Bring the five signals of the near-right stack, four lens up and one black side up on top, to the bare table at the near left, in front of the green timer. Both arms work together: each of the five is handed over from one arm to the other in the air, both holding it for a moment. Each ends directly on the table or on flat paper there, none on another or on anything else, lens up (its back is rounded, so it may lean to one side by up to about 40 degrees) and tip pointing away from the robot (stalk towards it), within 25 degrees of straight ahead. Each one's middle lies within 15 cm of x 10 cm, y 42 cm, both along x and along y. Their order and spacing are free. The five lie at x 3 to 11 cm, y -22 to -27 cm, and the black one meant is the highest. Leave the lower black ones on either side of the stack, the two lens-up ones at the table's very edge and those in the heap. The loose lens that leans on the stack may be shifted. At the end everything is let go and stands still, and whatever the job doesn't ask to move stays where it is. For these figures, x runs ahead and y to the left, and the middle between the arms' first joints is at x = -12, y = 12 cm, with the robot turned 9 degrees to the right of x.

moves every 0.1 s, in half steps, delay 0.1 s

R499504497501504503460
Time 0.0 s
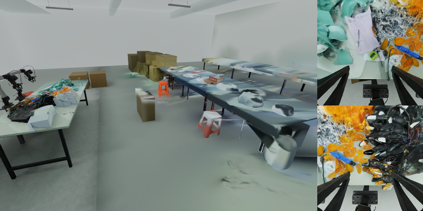C523 R000689863544589514530500405090 L000690995544589514532499405090

R498508495503510503460
R496518488506522508463
R493530483506530513484
R492540474511544517492
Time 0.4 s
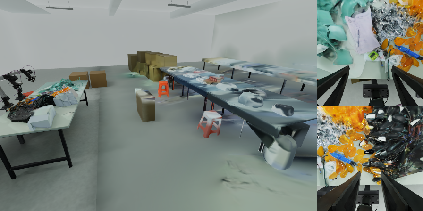C523 R000690863542590513526502403039 L000690995544589514532499405090

R491548467512556519500
R491552461513564522500
R493554461515570522500
R493554459515572524500
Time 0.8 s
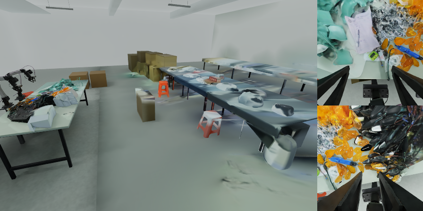C523 R000697859535593509501510400035 L000690995544589514532499405090

R493558461515572524500
R491558461515572524500
R489558460515574524500
R489556460515574524500
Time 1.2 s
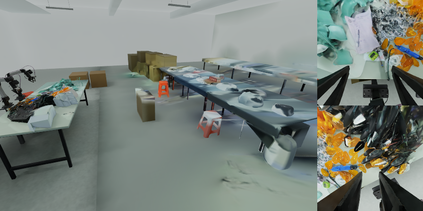C523 R000706853525597506465515407035 L000690995544589514532499405090

R490558462517572525500
R489558464517572525500
R486558467517572525500
R485556469517570525500
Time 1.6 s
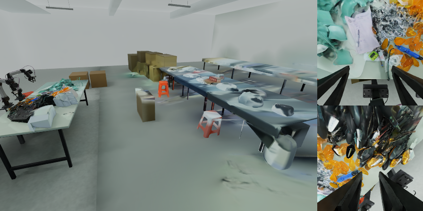C523 R000715846514599505433514427035 L000690995544589514532499405090

R485556471518570526500
R487556472518568526500
R485556476518568526500
R486548480517560523500
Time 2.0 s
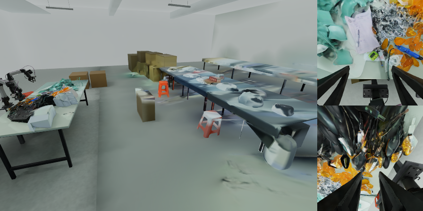C523 R000723840505599510411509456035 L000690995544589514532499405090

R485542484513552522500
R486530491511540517500
R486524497510530514500
R487514502507518511500
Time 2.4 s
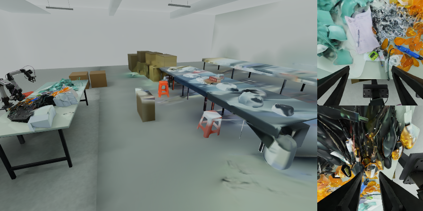C523 R000729836501599514402504479035 L000690995544589514532499405090

R488510504506512508500
R487508506506506508500
R487508506506504508500
R485508505504504508500
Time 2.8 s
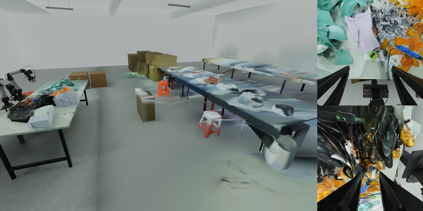C523 R000730836501599515401503484035 L000690995544589514532499405090

R486508504504504508500
R486506504504502508500
R490502503502500505500
R490500503
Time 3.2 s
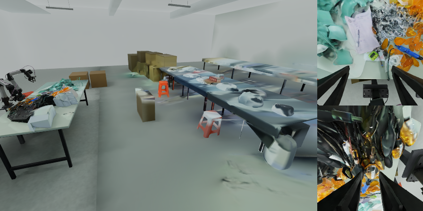C523 R000731836499599516401502486035 L000690995544589514532499405090

R492500504
R495500502
R496500501
R497498501
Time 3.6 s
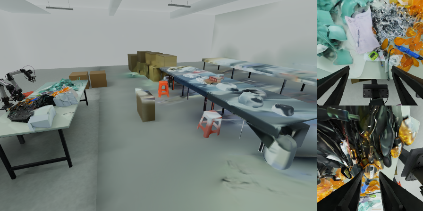C523 R000731836498598517401500486035 L000690995544589514532499405090

hold
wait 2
R502506494
R502514488500502500500
R504528482
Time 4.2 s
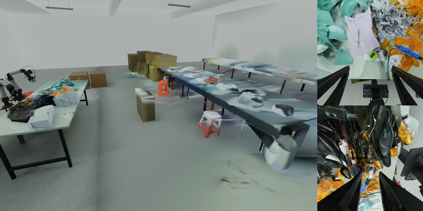C523 R000731836497598517401499486035 L000690995544589514532499405090

R508538477
R511534481
R515532488
R517530493496498494500
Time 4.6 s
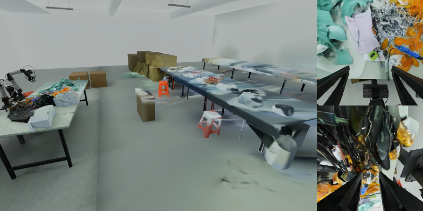C523 R000736834495598519401497488035 L000690995544589514532499405090

R514526496498498495500
R514524496
R515522495498500495500
R514524496
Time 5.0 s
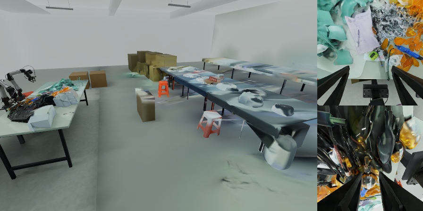C523 R000739834496598518401498488035 L000690995544589514532499405090

R513524498
R513522498
R513522498
R513516498
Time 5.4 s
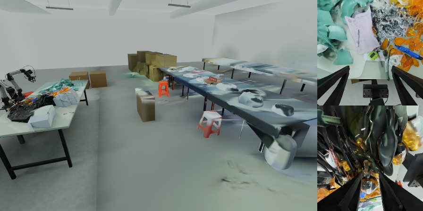C523 R000742834496598518401498488035 L000690995544589514532499405090

R513512498
R513508498
R513506500
R511506500
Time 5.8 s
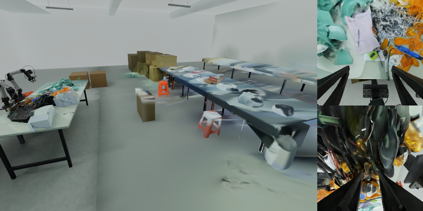C523 R000743834497598518401499488035 L000690995544589514532499405090

R511506500
R508504501
R506502500
R504500501
